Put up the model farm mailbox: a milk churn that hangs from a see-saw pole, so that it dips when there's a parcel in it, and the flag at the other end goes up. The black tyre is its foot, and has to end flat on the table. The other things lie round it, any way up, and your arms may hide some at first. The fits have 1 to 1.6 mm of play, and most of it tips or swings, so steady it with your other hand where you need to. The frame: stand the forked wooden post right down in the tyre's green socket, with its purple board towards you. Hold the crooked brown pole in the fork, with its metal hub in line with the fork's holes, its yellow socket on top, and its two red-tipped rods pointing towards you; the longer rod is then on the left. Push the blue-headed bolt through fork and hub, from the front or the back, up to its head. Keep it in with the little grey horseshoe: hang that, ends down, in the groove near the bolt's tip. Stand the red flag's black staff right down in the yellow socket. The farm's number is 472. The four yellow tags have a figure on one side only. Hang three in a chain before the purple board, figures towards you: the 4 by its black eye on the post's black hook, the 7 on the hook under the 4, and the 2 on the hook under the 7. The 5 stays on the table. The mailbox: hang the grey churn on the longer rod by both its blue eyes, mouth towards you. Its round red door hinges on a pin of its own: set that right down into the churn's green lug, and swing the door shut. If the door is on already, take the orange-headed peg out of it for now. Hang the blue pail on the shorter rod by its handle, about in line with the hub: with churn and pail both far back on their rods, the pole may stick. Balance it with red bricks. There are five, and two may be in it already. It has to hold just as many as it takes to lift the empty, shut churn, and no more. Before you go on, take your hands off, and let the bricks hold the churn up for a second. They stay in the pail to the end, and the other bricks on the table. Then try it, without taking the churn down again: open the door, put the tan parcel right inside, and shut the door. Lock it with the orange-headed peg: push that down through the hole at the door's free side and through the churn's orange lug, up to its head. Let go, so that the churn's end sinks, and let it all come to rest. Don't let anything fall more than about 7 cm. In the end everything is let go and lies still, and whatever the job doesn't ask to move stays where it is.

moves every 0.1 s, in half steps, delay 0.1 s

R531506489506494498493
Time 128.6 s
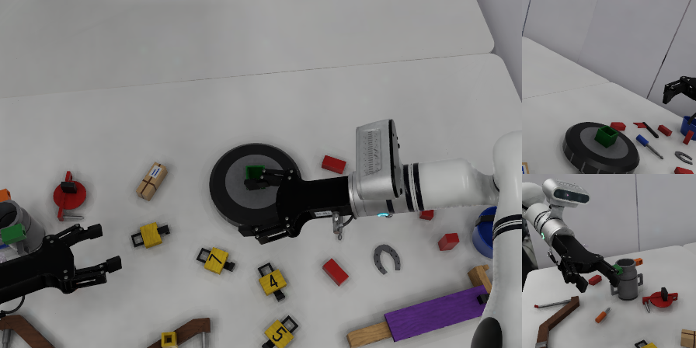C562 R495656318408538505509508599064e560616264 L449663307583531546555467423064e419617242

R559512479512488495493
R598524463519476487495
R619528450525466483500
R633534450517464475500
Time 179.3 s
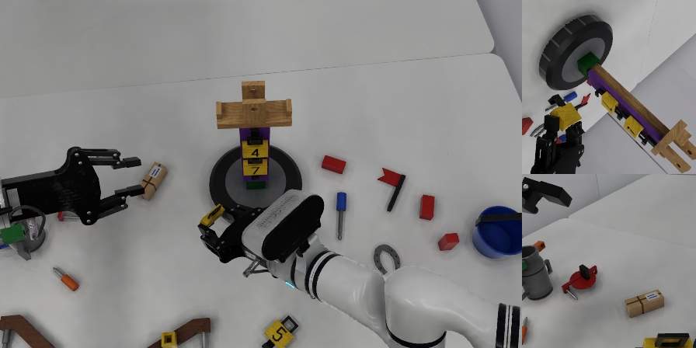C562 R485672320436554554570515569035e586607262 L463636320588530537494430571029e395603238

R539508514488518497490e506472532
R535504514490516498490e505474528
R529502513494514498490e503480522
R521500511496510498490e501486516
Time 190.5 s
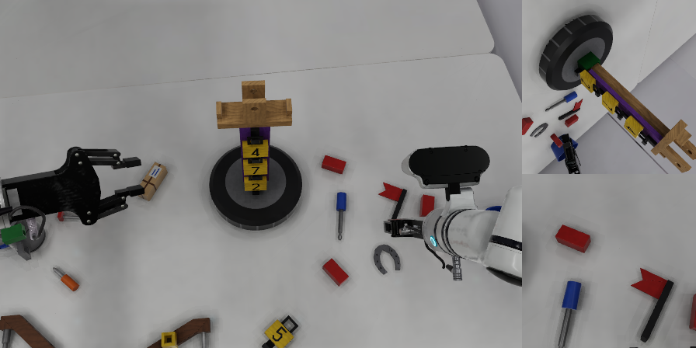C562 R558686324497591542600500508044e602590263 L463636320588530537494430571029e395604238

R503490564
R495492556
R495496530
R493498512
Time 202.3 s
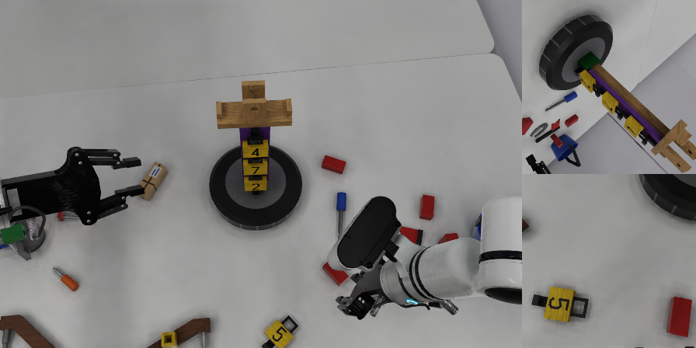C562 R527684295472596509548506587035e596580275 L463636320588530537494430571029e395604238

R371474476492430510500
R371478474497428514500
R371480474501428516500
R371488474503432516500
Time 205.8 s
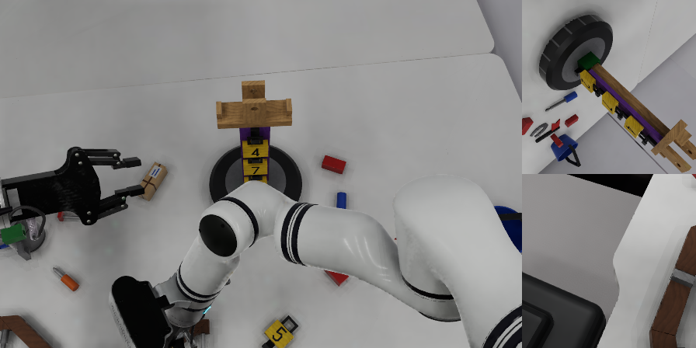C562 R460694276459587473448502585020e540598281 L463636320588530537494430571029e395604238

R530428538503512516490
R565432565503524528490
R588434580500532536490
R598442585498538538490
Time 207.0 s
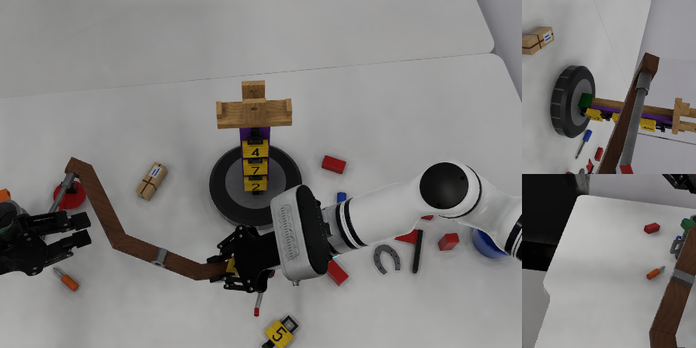C562 R484669300421561493482488598020e585601271 L443644303582531547529405513029e395607218

L486554503539508524500
L523536521521504511500
L539522528
L529510517
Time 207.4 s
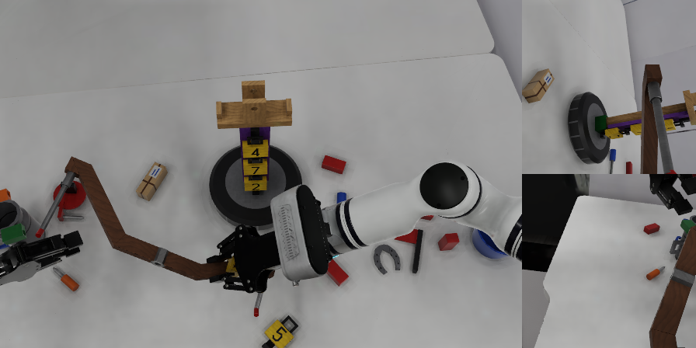C562 R484669300421561493482488598020e585601270 L444653305580532550539408496029e399611218

L512502507
hold
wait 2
L517508511
L537516524
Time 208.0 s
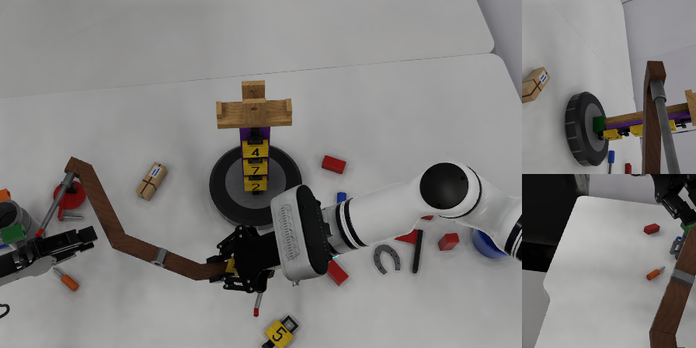C562 R484669300421561493482488598020e585601270 L446654307580532550539408496029e401612219

L543514524
L537512522
L519508513
L508502504
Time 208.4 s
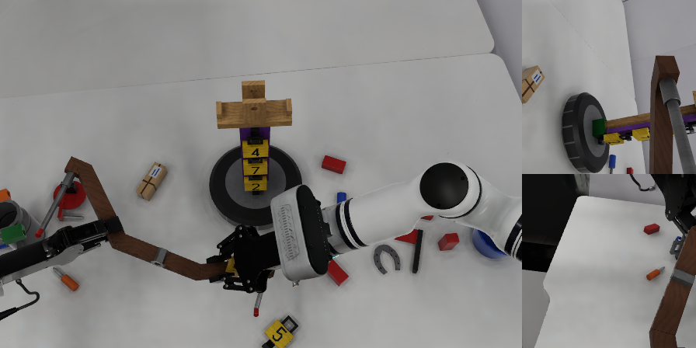C562 R484669300421561493482488598020e585601270 L453656311581531550539408496029e404614221

L500500500500500500477
L500500500500500500477
L500502500500500500487
L500500500500500500493
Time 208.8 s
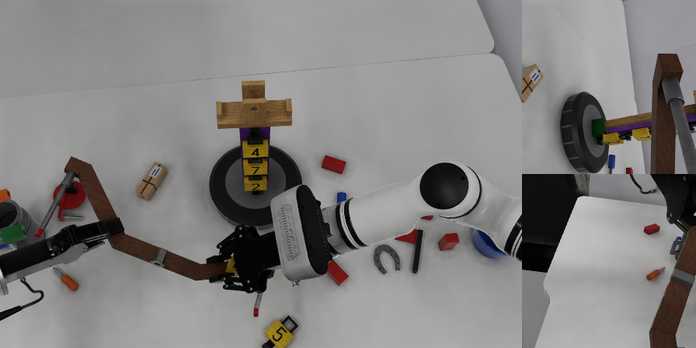C562 R484669300421561493482488598020e585601270 L453656311581531550539408496014e404614222

L500500500500500500493
L500500500500500500493
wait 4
R500500500500500500514
R500500500500500500509
R500500500500500500506
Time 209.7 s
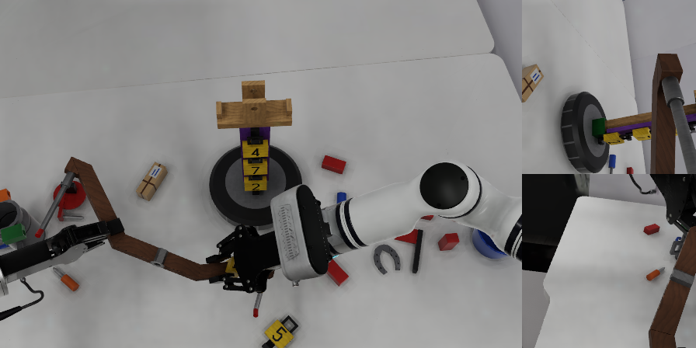C562 R484669300421561493482488598025e585601270 L453656311581532550539408496014e404614222

hold
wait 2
R518486501
R536472502
R552466507
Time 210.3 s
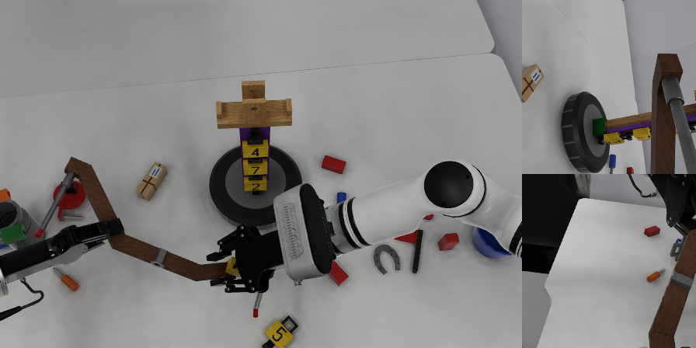C562 R485667300420560493482488598028e587600270 L453656311581532550539408496014e404614222

R556464507
R574454510492526506500 L513482519498498498490
R591444512483550513500 L528464537496494496490
R590464512475570525500 L549438562494490492490
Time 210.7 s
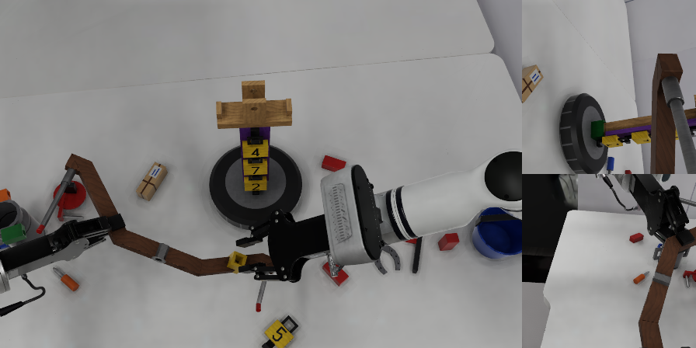C562 R500656302417556503499493600028e598597257 L456653315580531551537407499014e405614223

R572480512470582535500 L560426577491486490490
R556492505466580546500 L564412583491482486490
R548490506467578554500 L562408581487480481490
R554488509467570558500 L560406579485478477490
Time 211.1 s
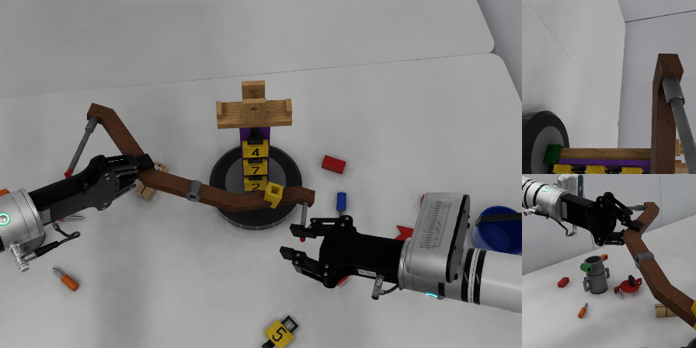C562 R512650306416533542550522584028e600603227 L468639329576530557526405516016e407615229

R562490503471560559500 L558394587487474475491e526502551
R562492505480544545500 L550412589489472475488e536504552
R556498503485528529500 L546426588493474476486
R528488505495512516500 L544484552495486486489
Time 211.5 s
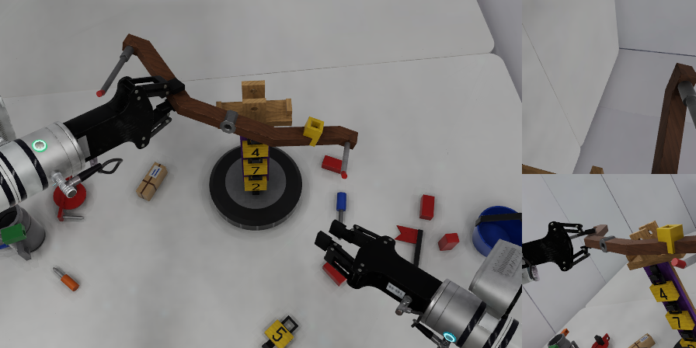C562 R523647307425514564561551560028e589609208 L478622346569523568503405530014e411615237

R508498500498504504500 L529522529496492492493
L511526515496496494493
L504506504498498498493
L500496502e492496502
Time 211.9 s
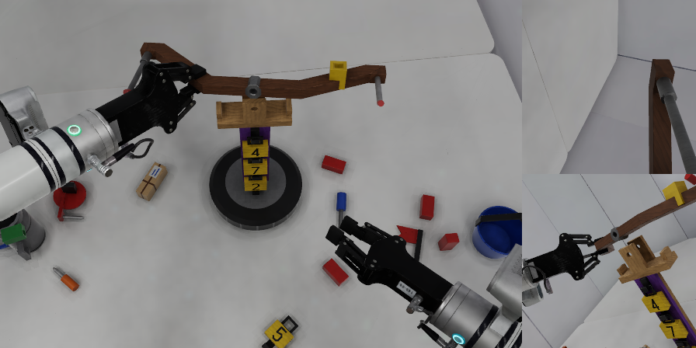C562 R524647307426513566561553558028e587609206 L482626350568523570499405532014e416616240

L500496502
L498498504
L498496502
hold
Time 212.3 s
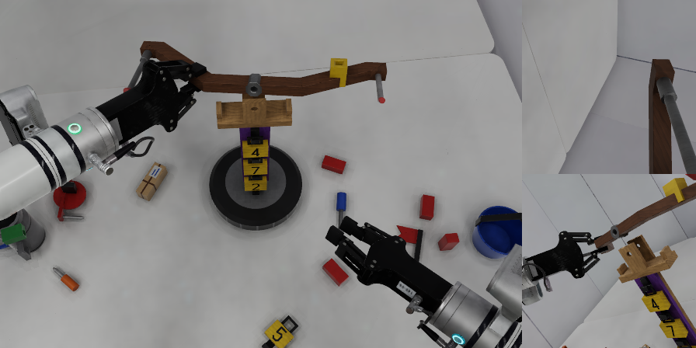C562 R524647307426513566561553558028e587609206 L482625350568522570499405532014e415616240

hold
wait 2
L498500500502494502490
L496502500500488504490
L496502500500486504490
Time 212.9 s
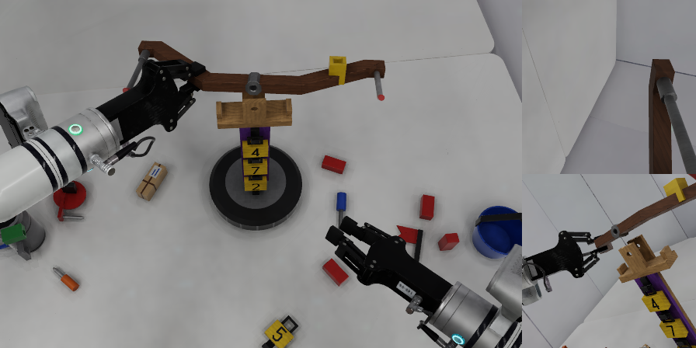C562 R524647307426514566561553558028e587609206 L482625350565523572498405532014e415616239

L496500500502486506490e503506484
L498500498502488504490e501504486
L496498500504490506490
L494506502502492502490
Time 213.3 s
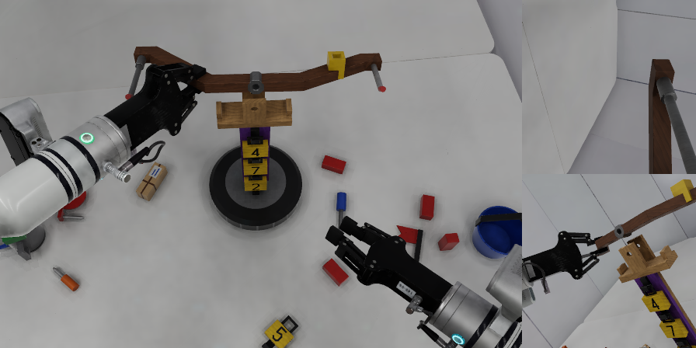C562 R524647307426514566561553558028e587609206 L481626350558525578499405531014e417618236

L502512498
L500518500e474490503
L500520500e468486506
L492512508
